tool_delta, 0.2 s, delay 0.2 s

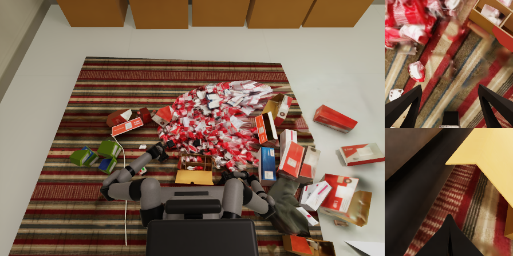R 182 1399 324, -81 48 -34, -38 1 92, 0. L -187 1312 509, 16 96 21, 52 10 -85, 73. Camera 1460, 1 88 47, 100 -1 0

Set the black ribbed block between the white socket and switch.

R500500500500500500501 L616510531504521515497
